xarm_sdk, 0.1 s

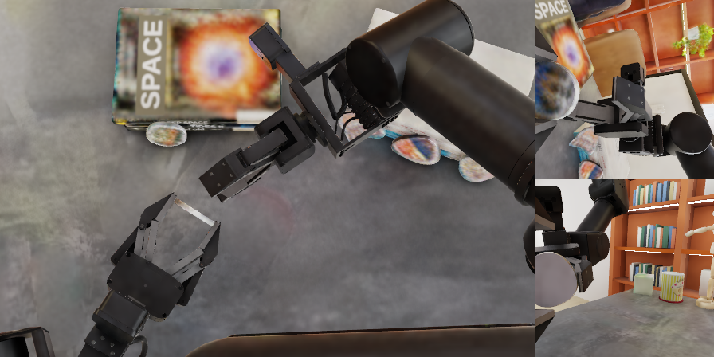R 315 95 157, -52 84 -12, 11 -7 -99, 73. L 286 125 134, 84 -52 -16, -54 -83 -16, 53. Camera 154 38 911, 22 -1 -98, -2 -100 0
right.set_servo_cartesian([315.1, 94.7, 156.6, -96.8, -3.3, 32.2])
right.set_gripper_position(585)
left.set_servo_cartesian([285.7, 124.9, 133.7, -135.7, -77.2, -76.5])
left.set_gripper_position(426)

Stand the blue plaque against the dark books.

right.set_servo_cartesian([326.8, 67.3, 160.6, -97.3, -3.3, 31.9])
right.set_gripper_position(587)
left.set_servo_cartesian([316.2, 107.3, 106.0, -163.0, -74.6, -40.0])
left.set_gripper_position(326)
